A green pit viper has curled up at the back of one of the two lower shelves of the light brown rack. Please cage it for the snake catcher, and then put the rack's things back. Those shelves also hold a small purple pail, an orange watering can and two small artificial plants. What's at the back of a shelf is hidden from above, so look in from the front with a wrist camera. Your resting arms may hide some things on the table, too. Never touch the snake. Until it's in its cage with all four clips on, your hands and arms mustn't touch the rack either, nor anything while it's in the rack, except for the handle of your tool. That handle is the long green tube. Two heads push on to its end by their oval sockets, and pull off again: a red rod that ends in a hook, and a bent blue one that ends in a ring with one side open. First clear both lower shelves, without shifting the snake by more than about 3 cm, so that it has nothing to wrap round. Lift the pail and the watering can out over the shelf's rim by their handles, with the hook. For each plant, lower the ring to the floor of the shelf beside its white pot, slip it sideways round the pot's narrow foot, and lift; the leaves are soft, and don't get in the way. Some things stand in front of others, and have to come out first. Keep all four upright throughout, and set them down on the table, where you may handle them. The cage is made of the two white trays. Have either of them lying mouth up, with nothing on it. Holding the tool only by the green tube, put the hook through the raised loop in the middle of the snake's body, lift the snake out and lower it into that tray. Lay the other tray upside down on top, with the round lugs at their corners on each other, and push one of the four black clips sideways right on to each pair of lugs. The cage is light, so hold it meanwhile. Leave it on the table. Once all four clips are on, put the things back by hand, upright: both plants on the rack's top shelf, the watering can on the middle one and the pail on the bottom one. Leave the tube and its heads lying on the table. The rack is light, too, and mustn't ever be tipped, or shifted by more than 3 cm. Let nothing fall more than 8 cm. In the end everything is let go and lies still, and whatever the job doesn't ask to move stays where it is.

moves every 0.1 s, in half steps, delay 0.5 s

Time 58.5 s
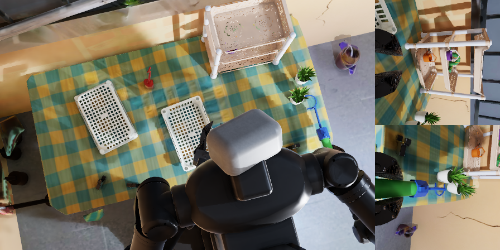C581 R634925290483557580596492526030e645810214 L530917316530521593595500469025e472854200

R423446515520456458490
R410452553525452455490 L506496502504506507540
R403458563526450453490 L512494503509514513540
R397458574528450454490 L526488510521528527531
R395460574528450454490e505490504 L538486513530540540513
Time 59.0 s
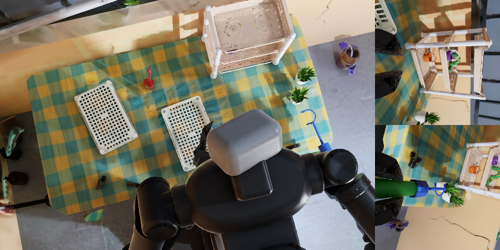C581 R627912278477555580585471545030e640800207 L530917316530521593595500469025e471855200

R395466576525452455490e523502515 L541484516533544545500
R385468575524450459490 L543484517534546547500
R393482583523456465490 L545480517536546548500
R402490595522460469490 L544480519536546548500
R412504602518468474490e530602548 L543480519535546545500
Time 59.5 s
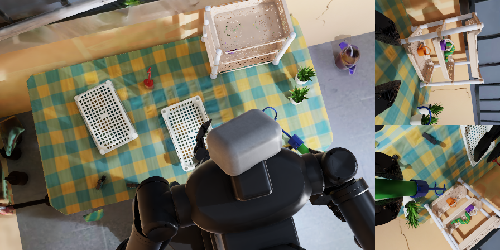C581 R603904292463552577536432564030e634798203 L536915317544515588585523453064e466856205

R421514606516474480490e527616564 L540480520533544543500
R440512578512480487490 L529484515525532530500
R466508555509488492490 L518486509517520520500
R485504525503494497490 L510496501508510509500
R495498511 L504498501
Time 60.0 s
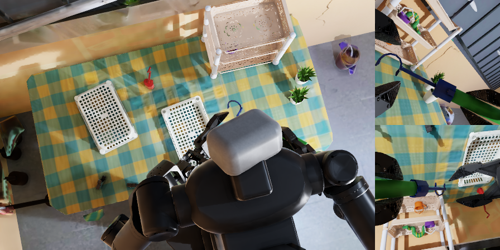C581 R576904314452555568483418555030e637811208 L548911321574517565536572441065e456858218

hold
hold
hold
L505502504
L508502507
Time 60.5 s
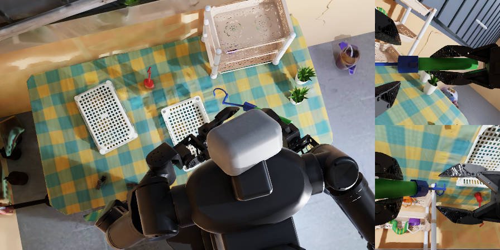C581 R569905324450555567475417549030e640824216 L552909323579520558519581445065e453859225

L519504514
L528510518
L533510522
L533510524499498502500
L524508517
L516504509
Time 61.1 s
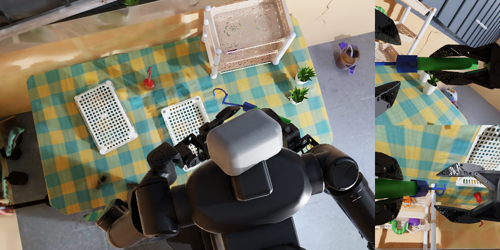C581 R569905324450555567475417549030e640824216 L554910325579519558520581445065e456860227

L505504504500500500460
L501502502500500500460
L500502500500500500460
L502500501500500500461
L500500500500500500462
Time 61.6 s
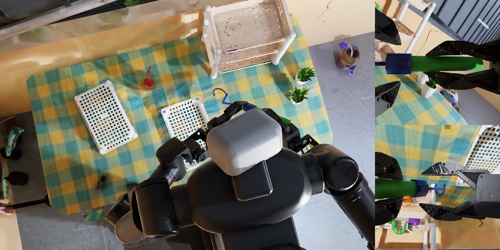C581 R569905324450555567474417549030e640824216 L560911329579520558520581445061e460863230

L500500500500500500462
L500500500500500500462
R502498499 L498502501
R506496495 L495504503
R513492491 L485510508
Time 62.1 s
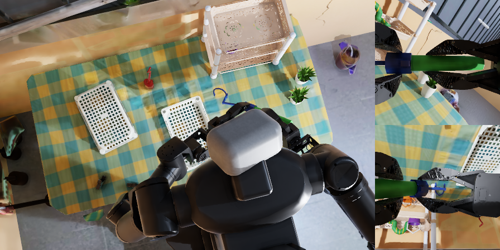C581 R570905324450555567474417549030e640824216 L560912329579520558520581445038e461863231

R520488487 L475516514
R525486486 L470520516
R525486486 L468522518
R518490489 L475516514
R510494493 L485510508
R504498495 L493502504
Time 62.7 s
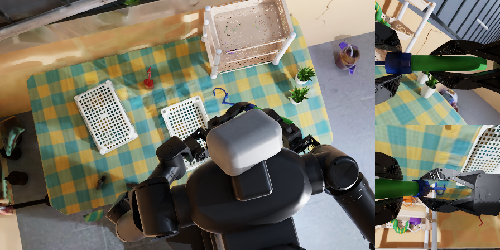C581 R572903322450555567475417549030e641821215 L558913330579519558521581445038e460863232

L495502503
hold
hold
hold
hold
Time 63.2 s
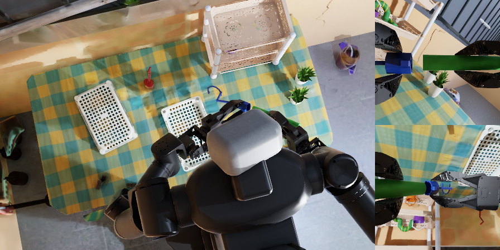C581 R575901321450555567475417549030e643817214 L555916332579520558520581445038e459863233

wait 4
L486492492499496502490
L471486483501490502490
L441472458503480503490
L418460439505472504490
L405454425507468506490
L401450424507466506490
L401450424505466506490
L401452424503466505490
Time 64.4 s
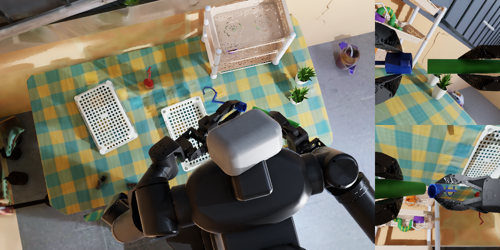C581 R575901320450555567474417549030e643816214 L547912330573520565523582449038e455858225

L398460427497468503490
L395466432493470502490e471406433
L388478441486474498490e461400453
L384490448476478495490
L377500458469482493490
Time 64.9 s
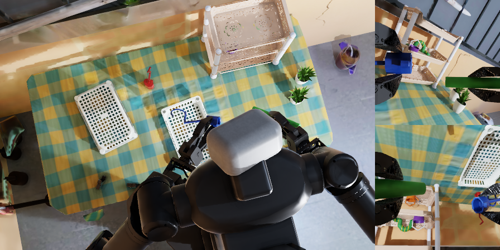C581 R575901320450555567474417549030e643816214 L518898311546518587534587464038e444839199

L378504463463486489490
L374510468460488488490
L375512470460490486490
L371518477460484486490e515428471
L359526482459478490490e527454464
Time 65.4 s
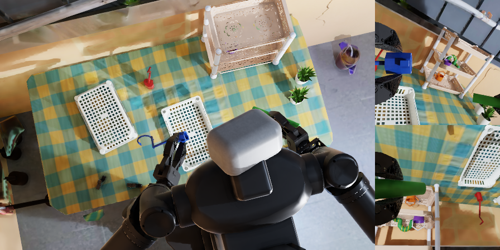C581 R575901320450555567474417549030e643816214 L491895299528532591546579459038e435817190

L364532494462472489490
L370538502463466489490
L378548513463460489490
L381554522464458488490
L387558530464458488490
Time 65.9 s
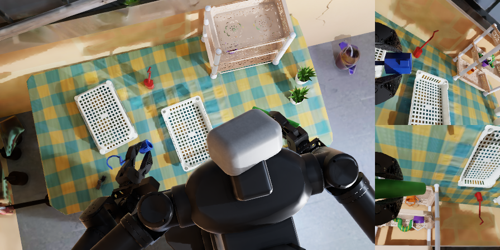C581 R575901320450555567474417549030e643816214 L460901292523561576563550441038e426796192

L383560531462454489490
L386558534463454489490e447536603
L384560535463456489490e443516633
L387564530465458490490
L387564524464460494490
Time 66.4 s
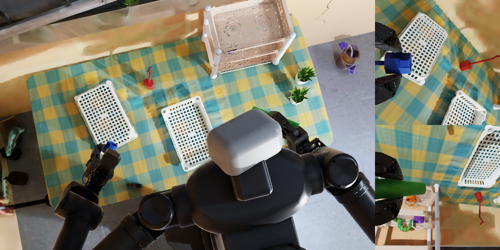C581 R575901320450555567474417549030e643816214 L426917293506585552590518460038e421799202

L415572505473476499490
L443580496480490503490
L480576475487496501490
L496556486
L501534488
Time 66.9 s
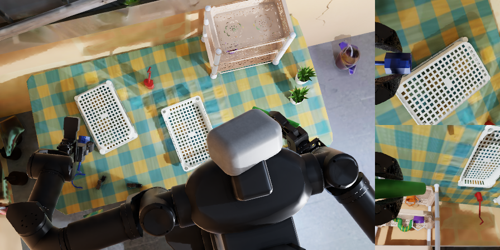C581 R575901320450555567474417549030e643816214 L400932303501596527600500497038e411802234

L502518492
L502508494
L503504497
L501502496
L502502494
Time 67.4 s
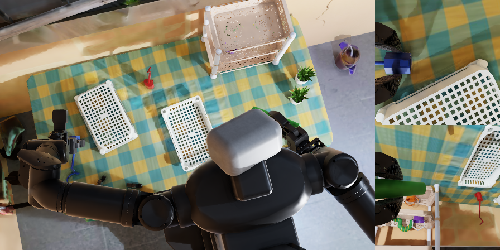C581 R575901320450555567474417549030e643816214 L395945301500598521600500500038e411802256

L502502494
L504502495
L504502495
L502502494
L502502494
L502502494
L502502494
L502502494
L502502494
L501502496498502499524
L501502496498502499524
L501502496500500500522
L500500500500500500510
L499488498
L501476498
